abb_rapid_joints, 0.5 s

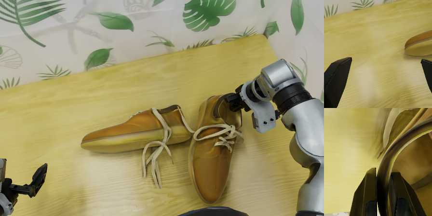R joints -94 -48 79 55 -103 -68 -29, 355 -211 77, 15 18 -97, -20 97 15, 10. L joints -7 68 42 -19 -50 69 -35, 287 291 182, 76 -28 -59, -34 -94 0, 81. Camera 110 43 731, 40 -9 -91, -23 -97 0
T_ROB_R: MoveAbsJ [-93.8,-48.5,79.2,55.2,-102.8,-68.2,-28.8], vmax, fine, tool0;
T_ROB_R: g_MoveTo 9.6;
T_ROB_L: MoveAbsJ [-6.8,68.1,41.6,-18.7,-50.2,69.1,-34.7], vmax, fine, tool0;
T_ROB_L: g_MoveTo 81.4;

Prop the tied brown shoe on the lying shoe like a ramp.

T_ROB_R: MoveAbsJ [-95.3,-59.7,62.3,19.2,-52.7,-76.6,43.0], vmax, fine, tool0;
T_ROB_R: g_MoveTo 0.0;
T_ROB_L: g_MoveTo 81.5;
